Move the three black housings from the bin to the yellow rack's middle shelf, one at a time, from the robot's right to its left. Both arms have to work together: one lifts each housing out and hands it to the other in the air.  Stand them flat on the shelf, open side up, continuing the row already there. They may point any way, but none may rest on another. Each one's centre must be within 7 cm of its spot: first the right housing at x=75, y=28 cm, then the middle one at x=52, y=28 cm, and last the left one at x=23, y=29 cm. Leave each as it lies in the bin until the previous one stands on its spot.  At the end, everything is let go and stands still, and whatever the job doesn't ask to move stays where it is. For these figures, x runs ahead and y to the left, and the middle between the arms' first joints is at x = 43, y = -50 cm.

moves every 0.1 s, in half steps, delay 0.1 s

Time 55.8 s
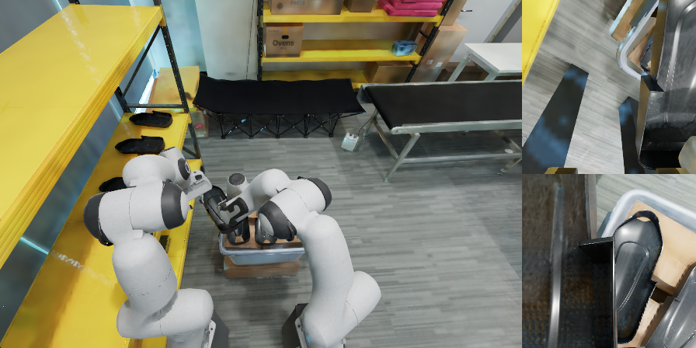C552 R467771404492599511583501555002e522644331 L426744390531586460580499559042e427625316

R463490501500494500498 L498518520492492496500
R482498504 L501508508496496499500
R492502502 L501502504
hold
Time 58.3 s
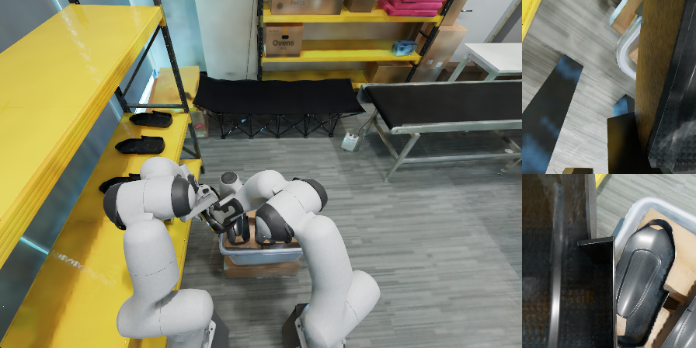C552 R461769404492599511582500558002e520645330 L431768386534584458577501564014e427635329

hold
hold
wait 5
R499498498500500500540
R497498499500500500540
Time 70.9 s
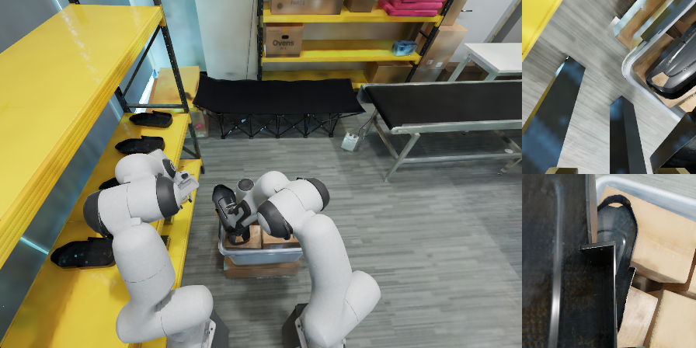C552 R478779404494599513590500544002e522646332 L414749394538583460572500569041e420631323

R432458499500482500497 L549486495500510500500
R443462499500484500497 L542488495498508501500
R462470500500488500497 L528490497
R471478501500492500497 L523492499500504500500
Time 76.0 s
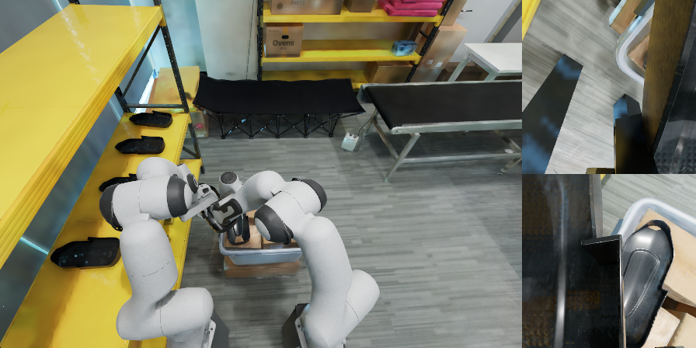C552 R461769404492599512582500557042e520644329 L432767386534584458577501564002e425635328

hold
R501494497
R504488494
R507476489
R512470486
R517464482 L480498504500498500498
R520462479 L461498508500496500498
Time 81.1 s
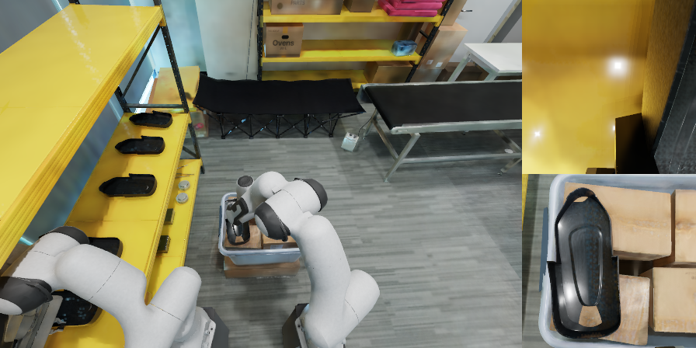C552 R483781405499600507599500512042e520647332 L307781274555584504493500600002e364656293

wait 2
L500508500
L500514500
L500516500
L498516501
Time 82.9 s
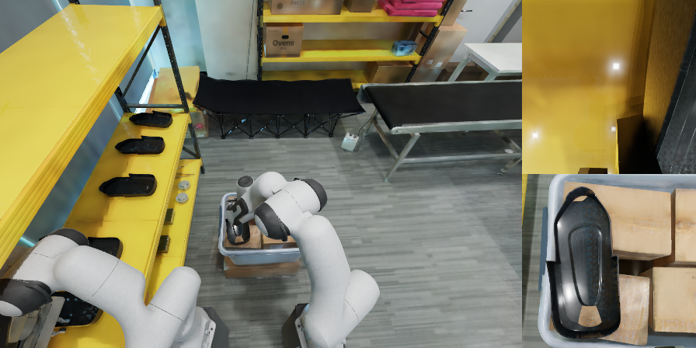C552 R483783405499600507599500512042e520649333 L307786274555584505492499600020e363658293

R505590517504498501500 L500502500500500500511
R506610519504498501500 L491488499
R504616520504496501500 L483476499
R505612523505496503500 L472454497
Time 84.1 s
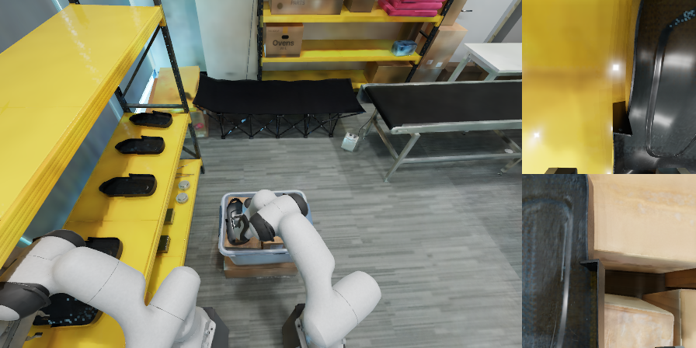C552 R487828411498599514599500515042e515687346 L297770273554584505492499600042e364655290

hold
hold
hold
hold
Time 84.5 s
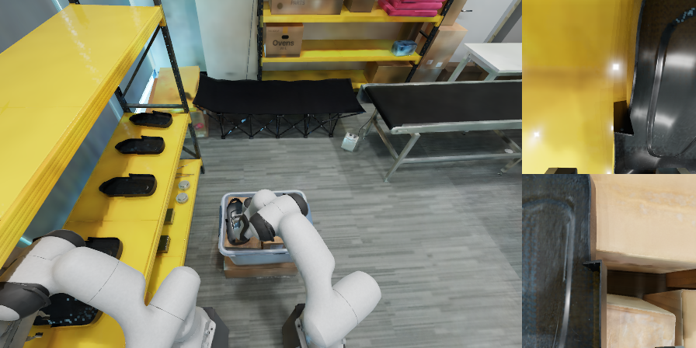C552 R487828412498599514599500515042e515687346 L297770273555584505492499600042e364655290

hold
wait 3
R497510499 L490492516
R496520499 L481486533
R494534500 L476480571501504502500
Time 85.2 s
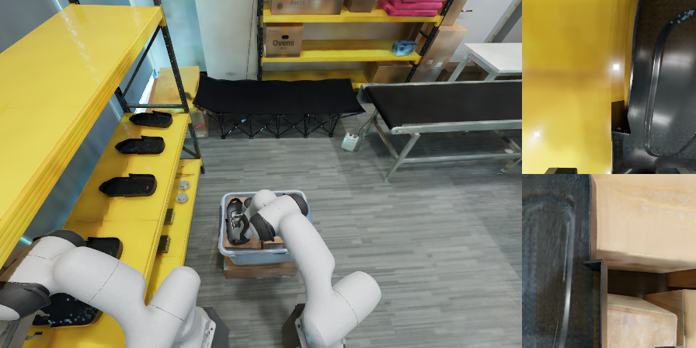C552 R487829411498599513599500516042e515689347 L296769275554584505492500600042e364655291

R492542501 L479482593
R492540501 L495486615500508500500
R492536501 L507488622500512500500
R494524502 L523496623500514500500
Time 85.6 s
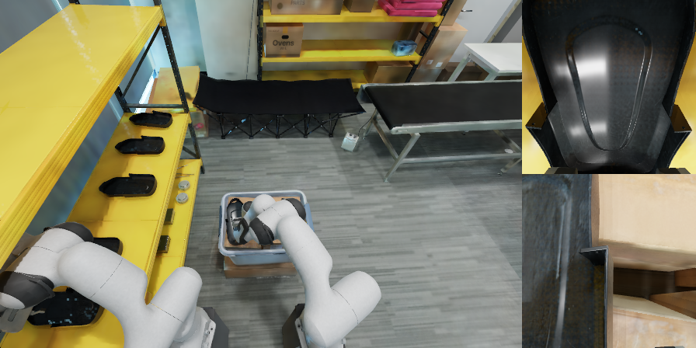C552 R485837411498599513599500516042e515697347 L293765296554584502498499600042e366655297

R496518501 L528498621500516500500
R498508501 L535500615500516500500
L539500614500516500500
R498498501500500500460 L547500613500516500500
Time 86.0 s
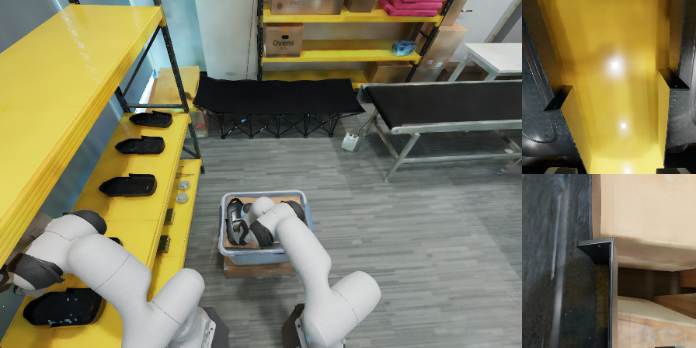C552 R485841411498599513599500516042e515700346 L300765322554584495510499599042e370654306

R500498500500500500460 L552502611499516503500
R500498500500500500474 L558502608499516503500
L561502606500516500500
L566500601500516500500
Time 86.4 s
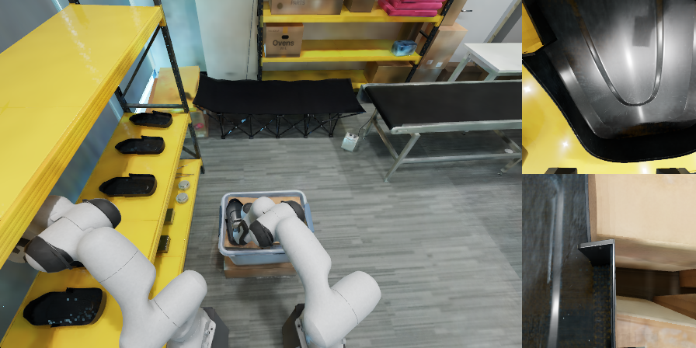C552 R485841411498599513599500516002e515700346 L312765346553584487523500597042e377653315

L570500599500516500500
R500478500 L577500597501516502500
R500460500 L580502594501516502500
R500424500 L586502586501516502500
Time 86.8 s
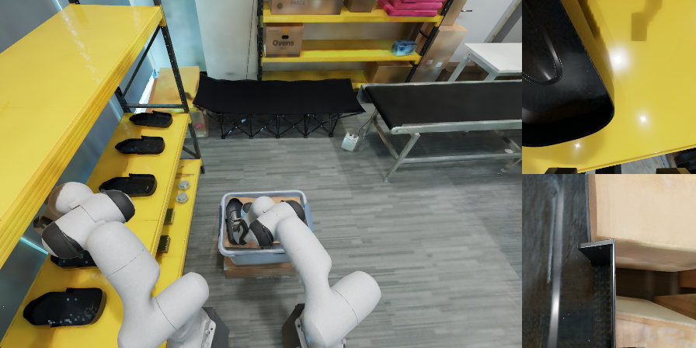C552 R485838411498599513599500516002e515697346 L328765368551584481536500593042e383653323

R501404497 L588500583500516500500
R498384494499496498498 L595498574500516500500
R493376492499494498498 L600496569500516500500
R477378486500486500498 L610488555501516502500
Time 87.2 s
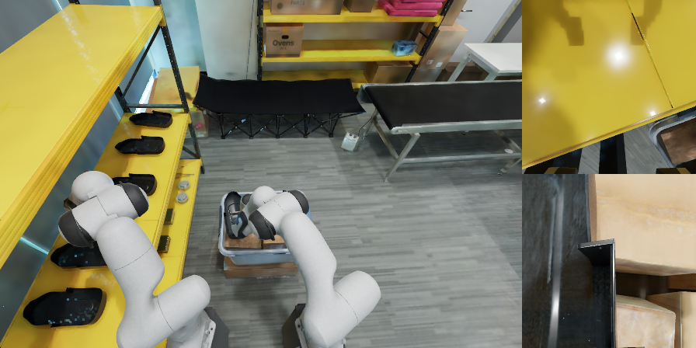C552 R484817412497599514599500517002e515678344 L348765386548584474547500588042e392651328

R467382483500480500498 L613482544501518502500
R454390481500474500498 L617476525501518502500
R445392480499468498498 L618474515500516500500
R443402478498468501498 L620470501500516500500
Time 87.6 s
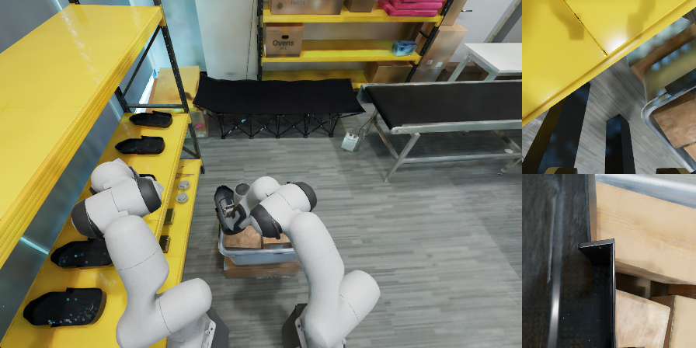C552 R475792409495599514594500534002e517658337 L373760394544584468559500581042e403645330

R447410479498470501498 L620468495503516501500
R458428486500474500498 L620466493503516501500
R465438488499480498498 L622466493501516502500
R474458491500486500498 L612470496500514500500
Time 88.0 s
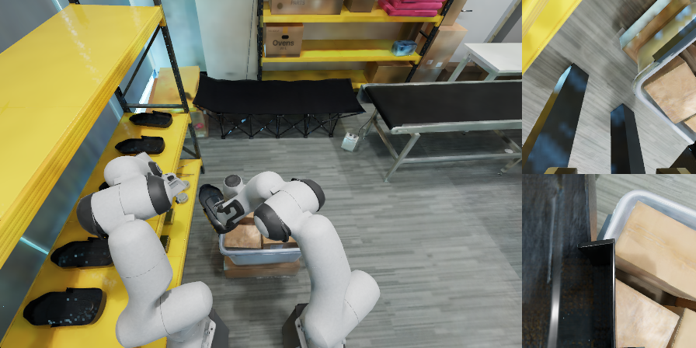C552 R464774405493599512585500552002e519647331 L399753394539584462569500573042e413635326

R481468493500490500498 L604472496500512500500
R493488498500494500498 L585478496500510500500
L572480496502510499500
L550486499502506499500
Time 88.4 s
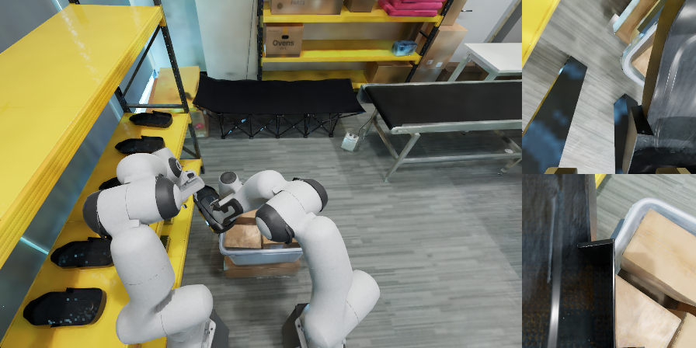C552 R461768403492599511582500557002e520644329 L420747393535584458576501565042e421630322

L535490497500504500500
L516496499
L506498498
hold
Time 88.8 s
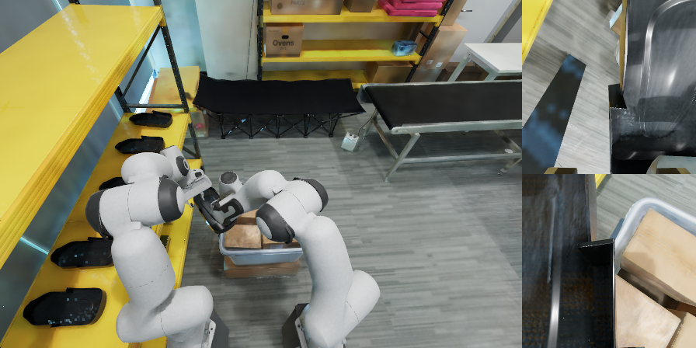C552 R461768403492599511582500558002e520644329 L426746393534584457578501563042e424629321

hold
hold
hold
hold
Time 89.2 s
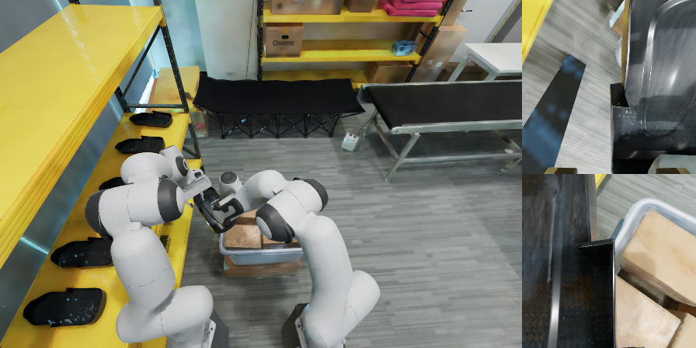C552 R461769404492599511582500558002e520644329 L426745393534584457578500563042e423629320

hold
L504514499
L505526496
L510548491
L513560488
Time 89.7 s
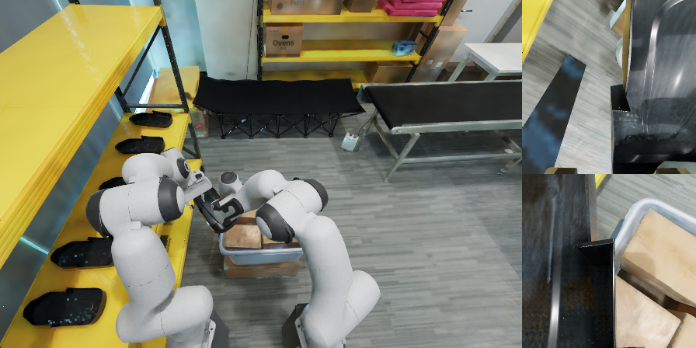C552 R461769404492599511582500558002e520644329 L426749392534584457578501563042e423630321

L516564484
L519564481502498499500
L518552484
L516542484
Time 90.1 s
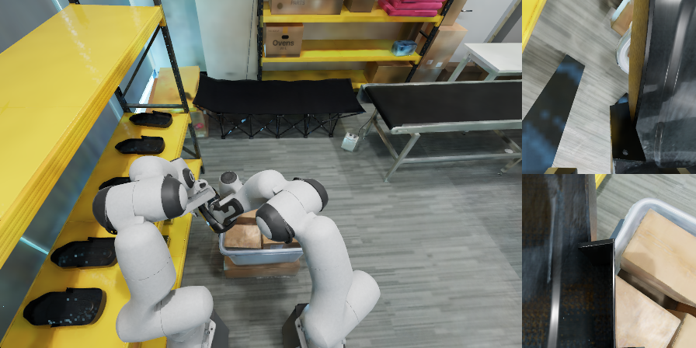C552 R461769404492599511582500558002e520644329 L430762388534584457577501563042e423633325

L512528490
L510522493
L505512496
L503504501
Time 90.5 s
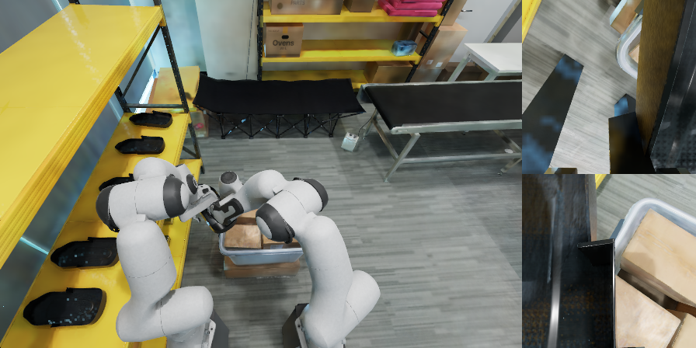C552 R461769404492599511582500558002e520644329 L432767385534584458577501563042e424634327

L501500502500498500460
L501500502500498500460
L501502502500500500475
hold
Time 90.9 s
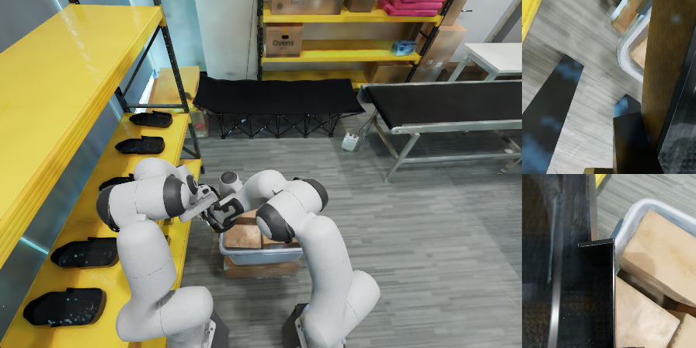C552 R461769404492599511582500558002e520644329 L432767385534584458577501564004e424634327

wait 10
R497498499500500500540
R497498499500500500540
R500498500500500500531
R508500504500500500510 L497498497
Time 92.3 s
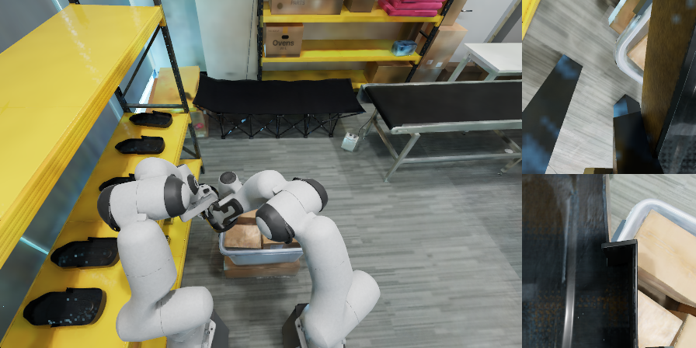C552 R460768403492599511582500558037e520644329 L432768386534584458577500563004e424635328

R505500503 L497498497
L499498496
hold
hold
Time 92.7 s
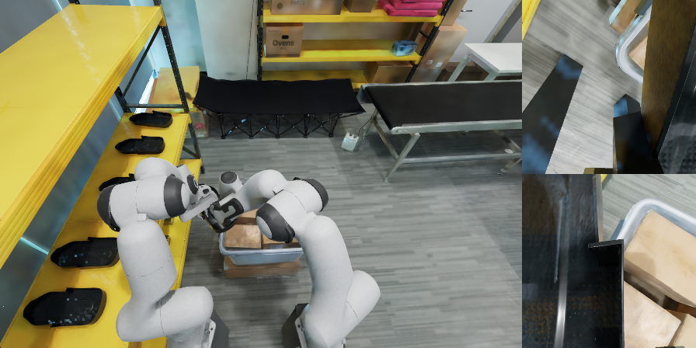C552 R461768404492599511582500558042e521644329 L432768386534584458577501564004e424635328

hold
R506484492500500500535
R512468486500500500535
R529440472500500500522
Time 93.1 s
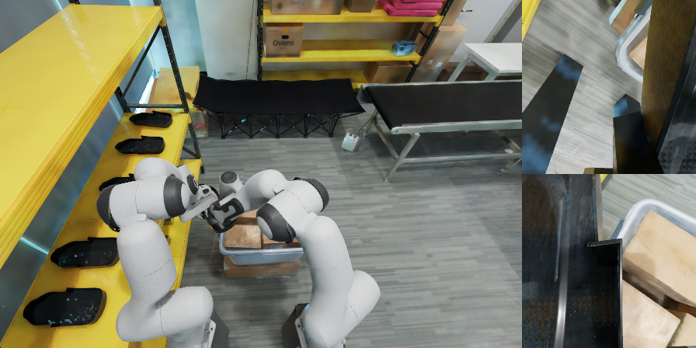C552 R461766403492599512582500558065e522642328 L432768386534584458577501564004e424634328

R543428465
R575432459 L480498504500498500496
R596444459 L461496508500494500496
R604462465 L425492516499490498496
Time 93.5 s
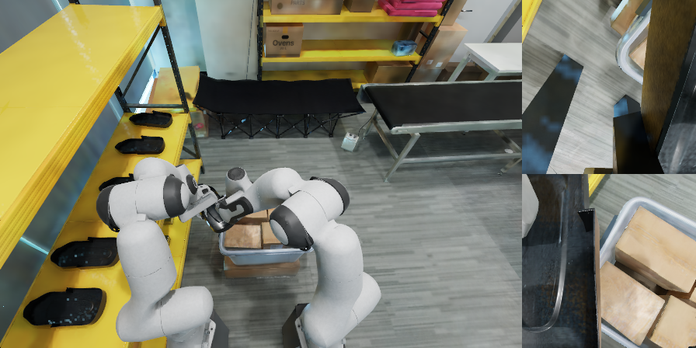C552 R473753396492599511582500558078e530630319 L430767386534584458576501565004e423635327

R595468470 L407492519499490498496
R576478476 L388494525499488498496
R563480482 L383492527500486500496
R542486487 L379490528500484500496
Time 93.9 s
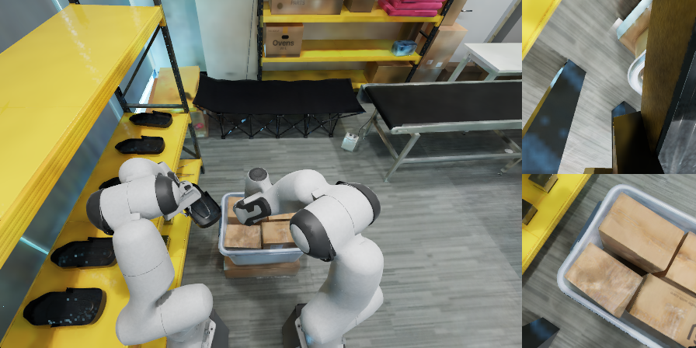C552 R492746390492599511582500558078e541622309 L409765390539584462570500571004e416637328

R532490490 L380490526500486500496
R513496496 L383492527499486498496
L381492528497486499496
R496500501 L379492522499486498496
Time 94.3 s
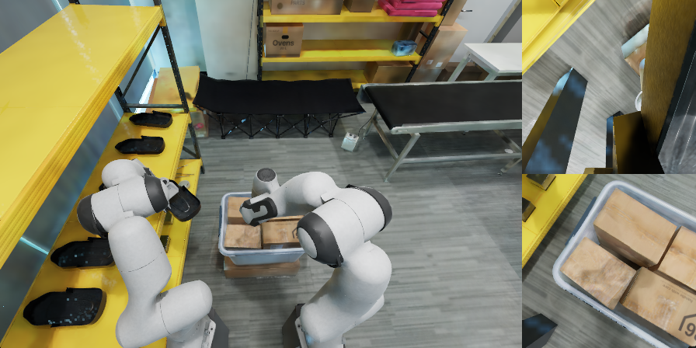C552 R498744389492599511582500558078e544619306 L383763395543584467561500579004e406643330

L378492514499486498496
L381494494499484498496
L381494483499484498496
L385496463500484500496
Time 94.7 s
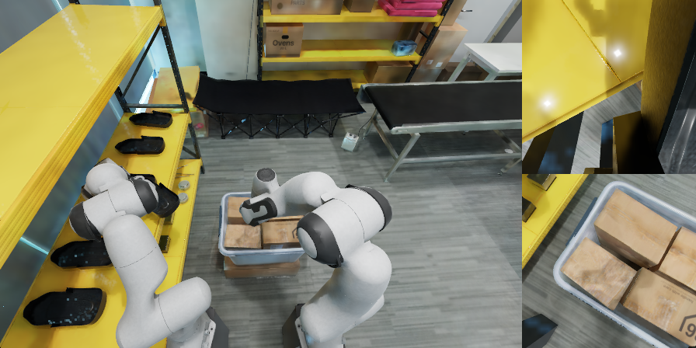C552 R498744389492599511582500558078e544619306 L356761395546584472551500586004e396651331

L392498453500484500496
L402502437500484500496
L404502430501486497496
L410504422501486497496
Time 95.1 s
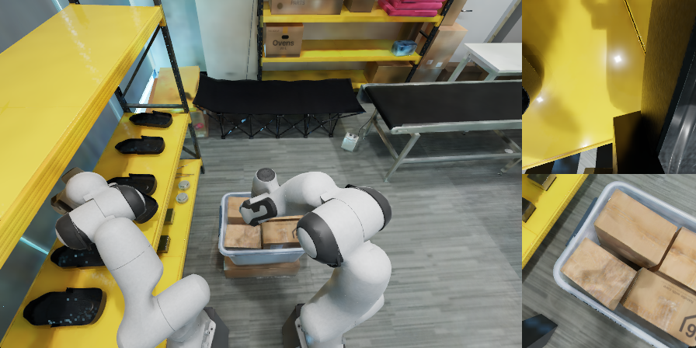C552 R498744389491599511582500558078e544619306 L333760382549584478540501591004e386655327

L411502419500486500496
L418502415500486500496
L422502414500486500496
L426502406501484497496
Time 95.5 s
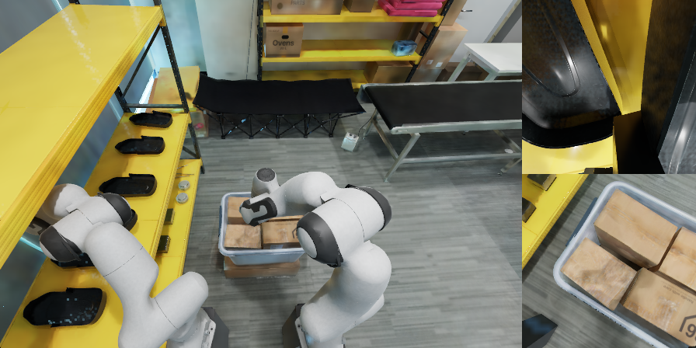C552 R498744389491599511582500558078e544619306 L314760363552584483530501595004e378657320

L429504403502486499496
L437502401502486499496
L440502399500486500496
L444502396500486500496
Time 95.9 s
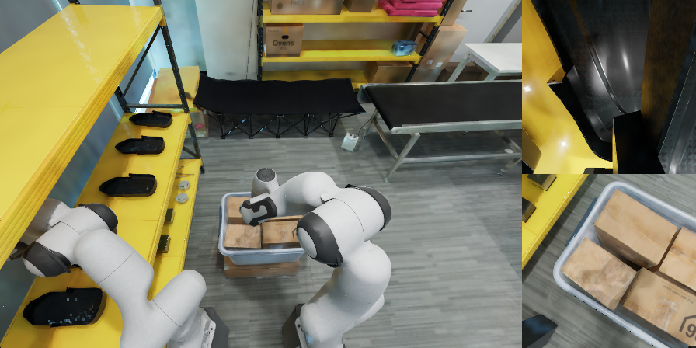C552 R498744389491599511582500558078e544619306 L300760341553584490519500598004e371658312

L445504394500486500496
L455502393502488499496
L458502389502488499496
L466502387500488500496
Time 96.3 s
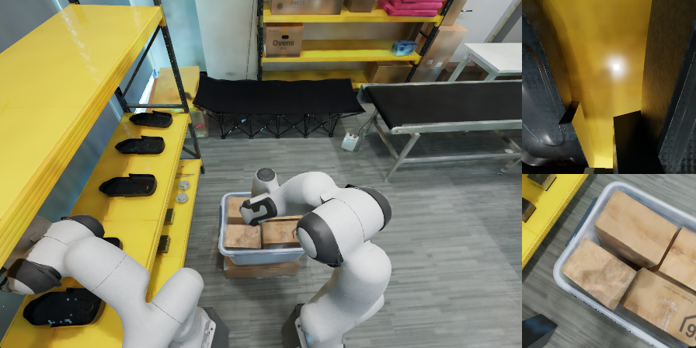C552 R498744389491599511582500558078e544619306 L289760317554584495508500600004e365660303

L470502386499490498496
L480504385499490498496
L481502380500490500496
L486502378501492502496
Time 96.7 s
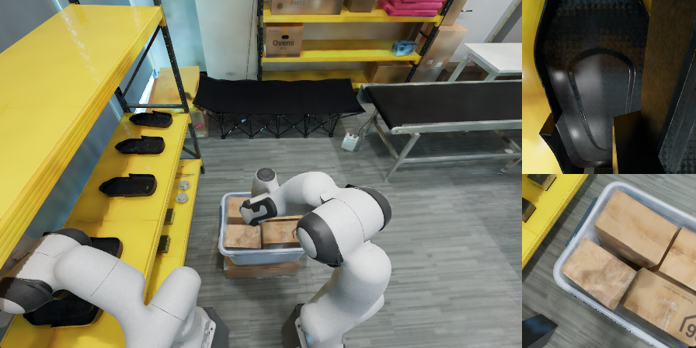C552 R498744389491599511582500558078e544619306 L284760291555584500499500600004e361661293

L491502381500494500496
L498504383500494500496
L502504382
L509502377500498500496
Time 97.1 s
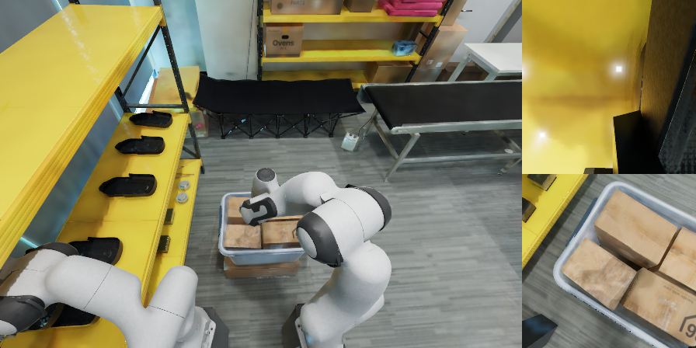C552 R498744389491599511582500558078e544619306 L283760265555584504494500600004e359662283

L514502380500498500496
L519504383
L524504383
L527508382
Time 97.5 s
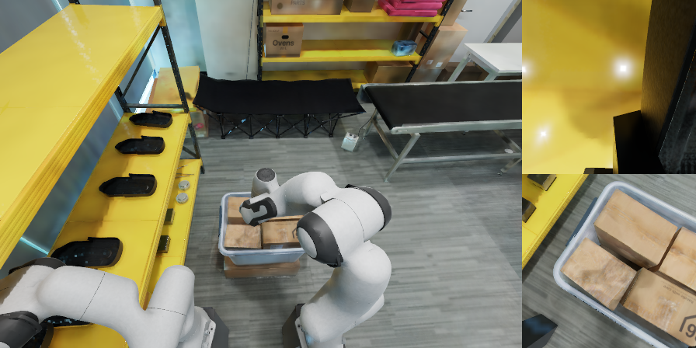C552 R498744389491599511582500558078e544619306 L287760238555583505492499600004e358662273

L530510383
L533524387
L536536390
L539562418
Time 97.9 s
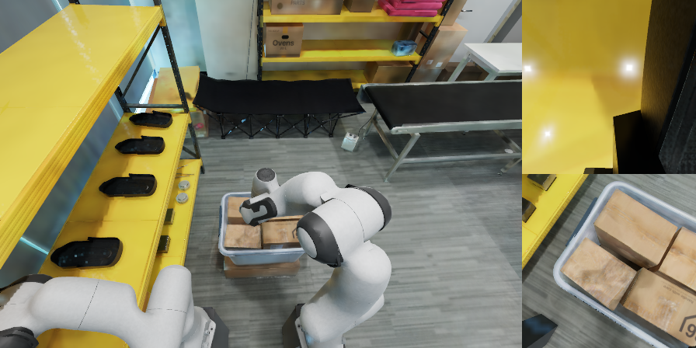C552 R498744389491599511582500558078e544619306 L294762213555584505492499600004e358664264

L539580444
L538576475
L536562488
L530538497
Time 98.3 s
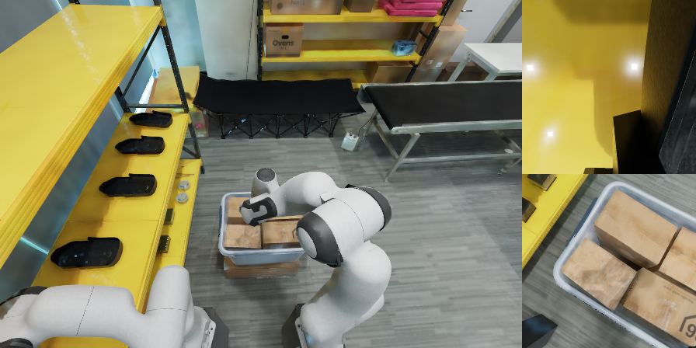C552 R498744389491599511582500558078e544619306 L303777202555583505493500600004e357669259

L523528501
L509514503
L501504504
L497498503
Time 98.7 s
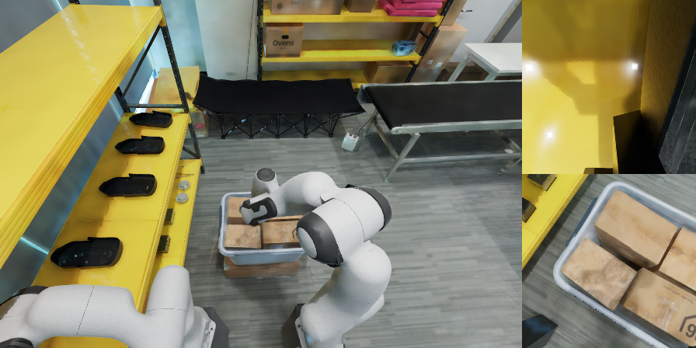C552 R498744389491599511582500558078e544619306 L308782201555583505493499600004e357669259

hold
hold
hold
hold
hold
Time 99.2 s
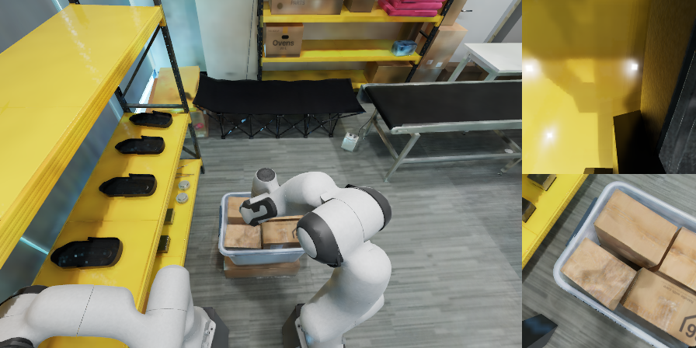C552 R498744389491599511582500558078e544619306 L307782202555584505493499600004e357669259

hold
L499506498
L499512498
L499516498
L497516499
L498514501
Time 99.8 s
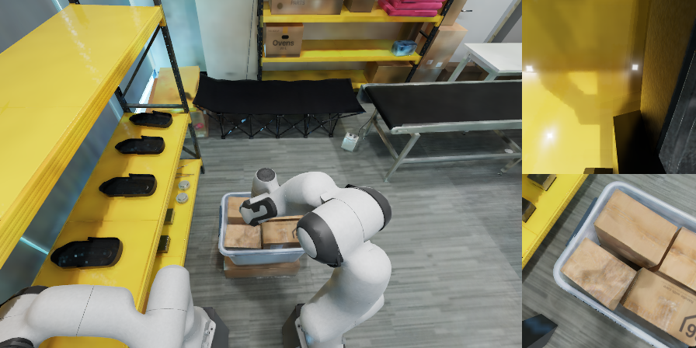C552 R498744389491599511582500558078e544619306 L307784202555584504493500600004e356670259

L498512501
L497514499
L498518501
L500500500
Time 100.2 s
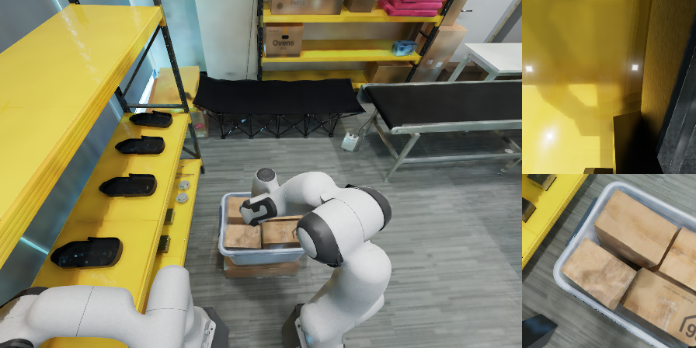C552 R498744389491599511582500558078e544619306 L307786202555584504493499600004e356671259

L500500500
hold
hold
L500504500500500500538
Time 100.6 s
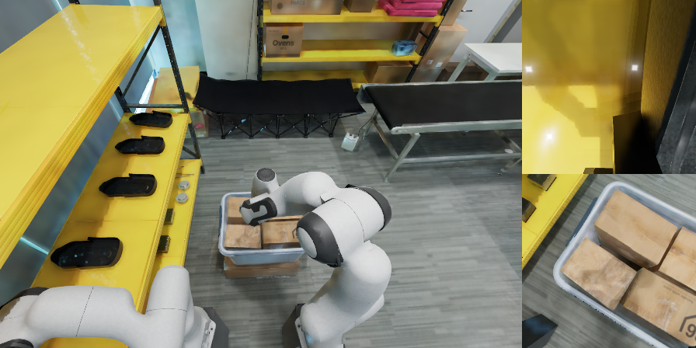C552 R498744389491599511582500558078e544619306 L307786201555584505493499600004e356672259

L500504500500500500538
L500504500500500500531
L500500500500500500510
hold
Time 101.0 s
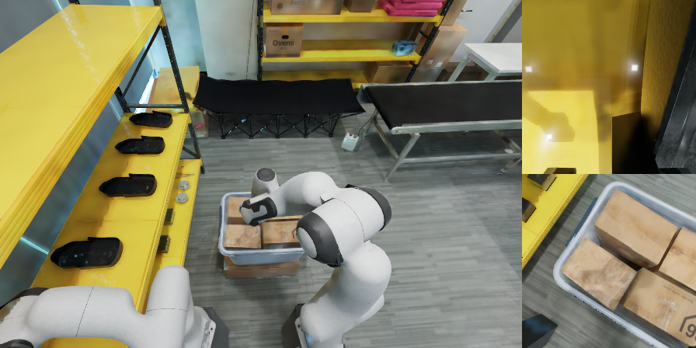C552 R498744389491599511582500558078e544619306 L307786202555584505493499600043e356672259

hold
hold
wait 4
L489484499
L479468498
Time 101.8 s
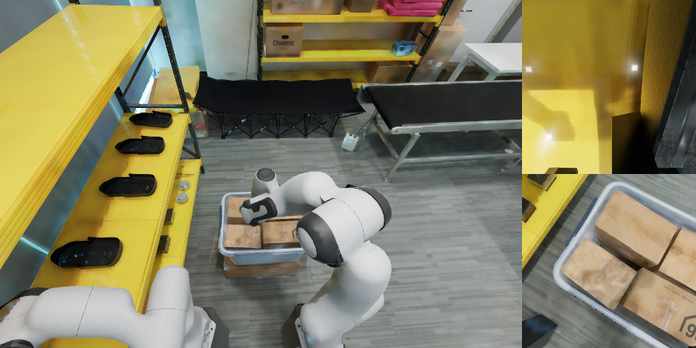C552 R498744389491599511582500558078e544619306 L307786202555584505493499600042e356671259

L463440497
L456428495
L456432495497500499536
L461442496497500499536
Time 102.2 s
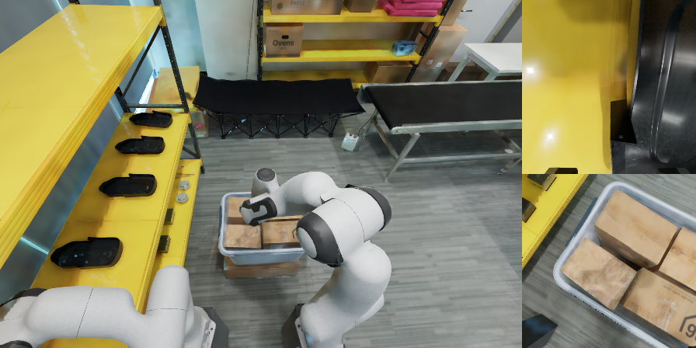C552 R498744389491599511582500558078e544619306 L299773201554584504493499600048e357670258

L472462498500500500523
L480472496
L491490497
L496500499
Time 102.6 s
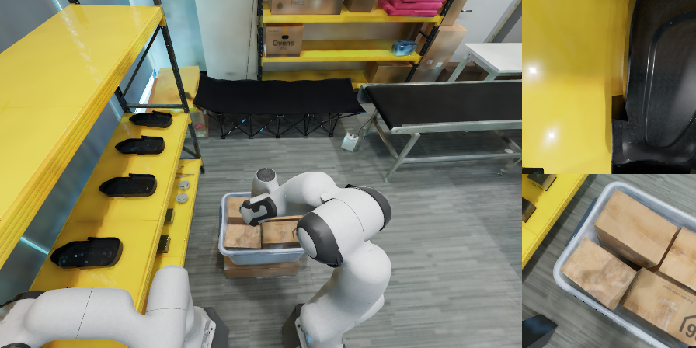C552 R498744389491599511582500558078e544619306 L294765200554584504492500600078e357670257

L499506503
hold
hold
hold
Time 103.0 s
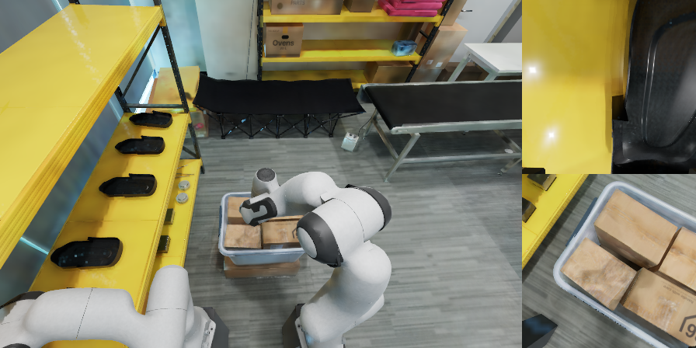C552 R498744389491599511582500558078e544619306 L294765200554584504493500600077e357670256

hold
hold
hold
hold
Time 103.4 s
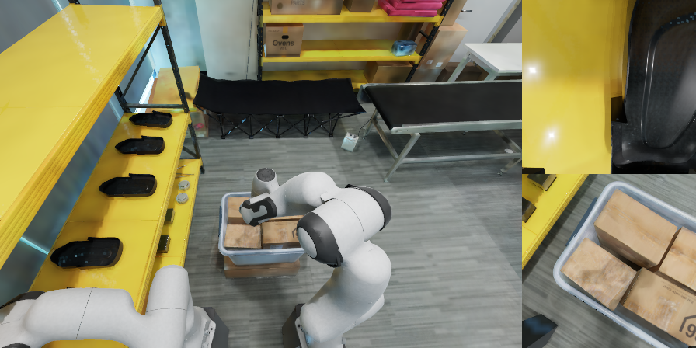C552 R498744389491599511582500558078e544619306 L294765201554584504493500600077e357670256

hold
hold
hold
hold
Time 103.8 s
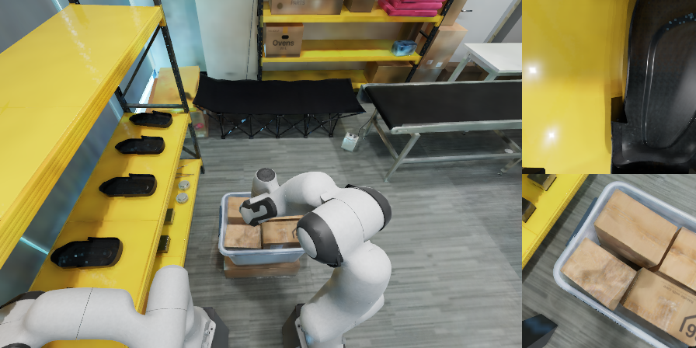C552 R498744389491599511582500558078e544619306 L294765200554584504493500600077e357670257

hold
hold
hold
hold
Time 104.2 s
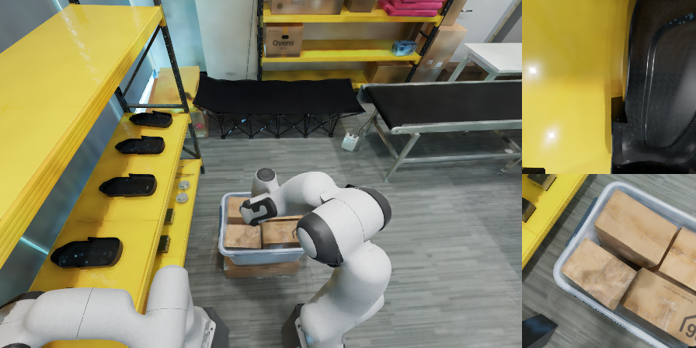C552 R498744389491599511582500558078e544619306 L294765200554584504493500600077e357670257

done
